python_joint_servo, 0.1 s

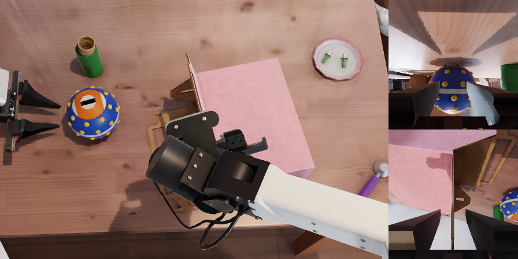R joints 62 100 80 -51 37 41, 268 -11 176, 65 -3 -76, -18 96 -20, 38. L joints 20 140 101 -82 57 127, 391 292 45, 2 -89 -46, 100 3 -1, 41. Camera -2 29 885, 39 -2 -92, -4 -100 0
right.servo_j([1.084, 1.752, 1.397, -0.891, 0.650, 0.718])
right.gripper.move(0.038)
left.servo_j([0.342, 2.437, 1.755, -1.435, 0.998, 2.219])
left.gripper.move(0.041)

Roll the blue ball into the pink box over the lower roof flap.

right.servo_j([1.082, 1.747, 1.381, -0.872, 0.646, 0.717])
right.gripper.move(0.000)
left.gripper.move(0.042)
